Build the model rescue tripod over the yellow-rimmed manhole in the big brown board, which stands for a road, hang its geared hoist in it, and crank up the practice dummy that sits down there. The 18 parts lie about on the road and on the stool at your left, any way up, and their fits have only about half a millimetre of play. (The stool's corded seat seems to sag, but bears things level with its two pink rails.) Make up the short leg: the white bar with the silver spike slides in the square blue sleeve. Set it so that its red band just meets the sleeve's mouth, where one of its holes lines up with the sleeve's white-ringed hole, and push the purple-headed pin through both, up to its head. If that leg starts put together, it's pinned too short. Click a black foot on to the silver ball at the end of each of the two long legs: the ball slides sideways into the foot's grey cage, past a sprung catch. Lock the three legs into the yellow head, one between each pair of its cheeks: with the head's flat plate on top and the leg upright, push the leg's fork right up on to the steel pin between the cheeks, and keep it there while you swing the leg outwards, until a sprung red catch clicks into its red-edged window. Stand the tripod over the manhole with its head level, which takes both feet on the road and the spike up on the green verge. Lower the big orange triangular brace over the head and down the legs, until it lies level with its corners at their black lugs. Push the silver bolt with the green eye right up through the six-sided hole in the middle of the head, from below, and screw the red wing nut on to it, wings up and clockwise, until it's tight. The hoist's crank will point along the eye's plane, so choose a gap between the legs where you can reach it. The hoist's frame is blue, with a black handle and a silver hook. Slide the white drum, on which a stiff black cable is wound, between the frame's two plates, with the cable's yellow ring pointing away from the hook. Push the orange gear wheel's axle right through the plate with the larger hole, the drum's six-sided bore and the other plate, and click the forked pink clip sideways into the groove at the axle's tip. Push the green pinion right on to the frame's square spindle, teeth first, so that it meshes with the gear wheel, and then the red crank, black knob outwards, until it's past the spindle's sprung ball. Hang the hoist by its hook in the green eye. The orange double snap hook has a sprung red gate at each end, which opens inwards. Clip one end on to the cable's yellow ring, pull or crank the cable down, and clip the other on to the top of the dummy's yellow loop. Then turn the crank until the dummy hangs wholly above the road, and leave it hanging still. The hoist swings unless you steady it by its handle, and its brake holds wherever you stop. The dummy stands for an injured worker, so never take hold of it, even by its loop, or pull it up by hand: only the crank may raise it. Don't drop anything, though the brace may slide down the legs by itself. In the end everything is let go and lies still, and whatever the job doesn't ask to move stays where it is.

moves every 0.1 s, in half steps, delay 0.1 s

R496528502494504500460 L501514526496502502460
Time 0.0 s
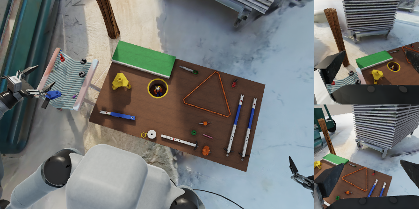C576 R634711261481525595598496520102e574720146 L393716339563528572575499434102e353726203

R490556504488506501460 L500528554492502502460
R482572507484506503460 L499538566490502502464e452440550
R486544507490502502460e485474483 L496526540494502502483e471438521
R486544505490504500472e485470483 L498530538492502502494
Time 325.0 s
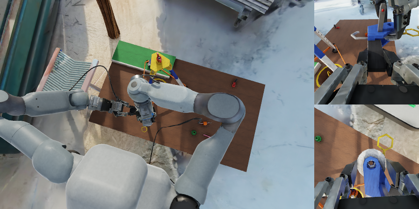C576 R491790301508596474403501475051e562680292 L480791313592538489485507401024e351697295

hold
hold
hold
R500502498500500502526
R500502498500500502526
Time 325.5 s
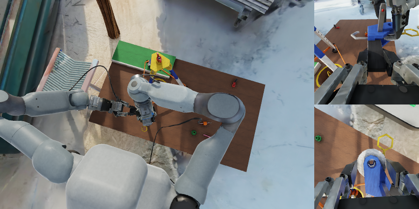C576 R491790301507596474403501475053e562680292 L480791313592538489485507401024e351697295

R500500498500500500523
R498500498500500500508
hold
hold
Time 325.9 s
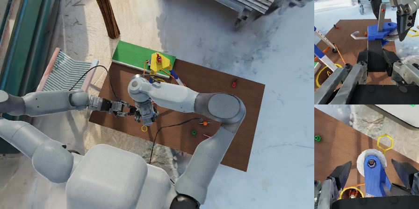C576 R491790301507596474403500475076e562679291 L480791313592538489485507401024e351697295

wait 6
R502464500500498498460
R504428500502496498460
R513452479508490498468
R526496451510486498487
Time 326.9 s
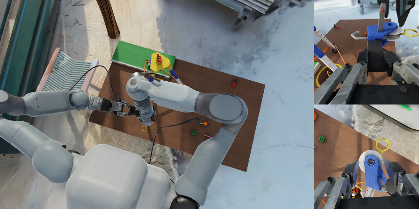C576 R492782301509597477404502473038e563674289 L480791313592538489485507401024e351697295

R529518427508484496500
R539522434506484498500e525488481
R547528442506482500500e531492477
R554528450506484498500
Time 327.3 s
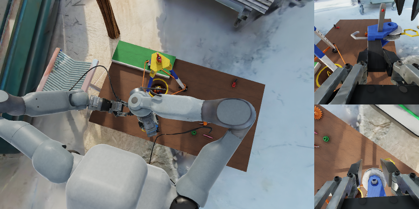C576 R500787288513598485408506461036e570673285 L480791313592538489485507401024e351697295

R552530448504482500500
R554532452502482502500
R556532451502482502500
R556534455502480502500e550514462
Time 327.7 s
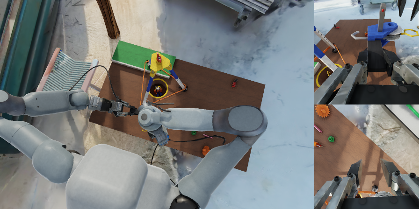C576 R511793281513599492414507449036e580676278 L480791313592538489485507401024e351697295

R558536455502480504500e554514454
R560534459502482504500
R560534461500480506500
R560536463500478508500
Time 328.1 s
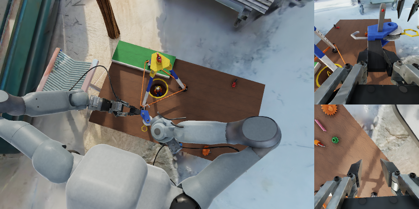C576 R521799277511599497422507438036e590678268 L480791313592538489485507401024e351697295

R561536465500480508500e547490428
R559536465500482508500e519444443
R569534475502480506500
R569534473500482506500
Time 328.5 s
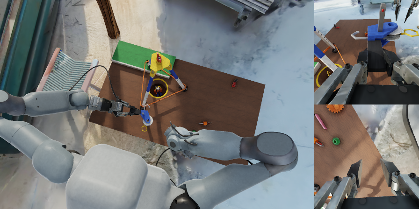C576 R532806273504600502433504426036e599676254 L480791313592538489485507401024e351697295

R567536471500482506500e525478429
R569536477500482508500e515472437
R569536481500484508500
R574538489502484508500
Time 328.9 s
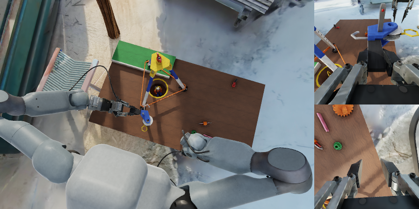C576 R545813269496600504447501415036e602671241 L480791313592538489485507401024e351697295

R572538489502484508500e488460491
R576538491502484506500e482460507
R580538492502482506500
R578538495502484508500
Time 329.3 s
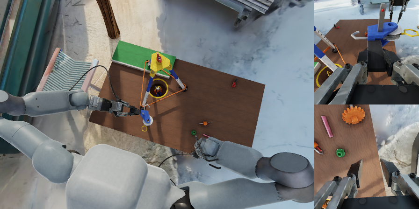C576 R555820267488599505458500409036e602667238 L480791313592538489485507401024e351697295

R574536497502486506500
R552524498502494502500
R542520498500494502500
R536518496500492504500
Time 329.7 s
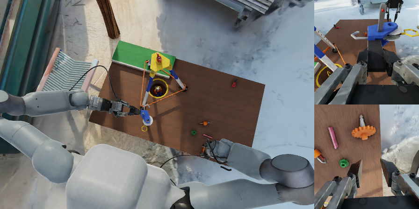C576 R564824267483598506466500406036e602667237 L480791313592538489485507401024e351697295

R542520498502494502500
R532518497502496502500
R526514497500496502500e500506508
R522510497e498504510
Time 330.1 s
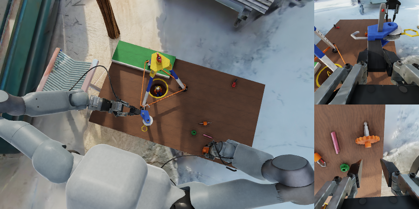C576 R569827267481598506470500405036e603668237 L480791313592538489485507401024e351697295

R522510499500496500500
R520510497
R520510497500498500500
R518508497500496502500
